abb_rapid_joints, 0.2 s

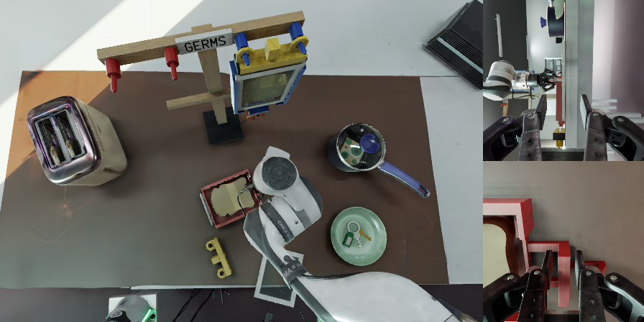R joints 29 18 2 -115 -3 133 12, 506 -87 22, 0 -1 -100, 39 -92 1, 27. L joints -117 39 -5 -120 80 83 -71, 38 -111 2, 97 -24 1, 1 0 -100, 45. Camera 470 4 763, 15 -2 -99, 0 -100 2
T_ROB_R: MoveAbsJ [29.1,17.9,2.0,-115.5,-2.7,133.5,11.7], vmax, fine, tool0;
T_ROB_R: g_MoveTo 27.1;
T_ROB_L: MoveAbsJ [-116.5,39.3,-4.6,-120.3,79.9,83.0,-70.9], vmax, fine, tool0;
T_ROB_L: g_MoveTo 44.6;

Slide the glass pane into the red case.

T_ROB_R: g_MoveTo 24.7;
T_ROB_L: g_MoveTo 44.4;
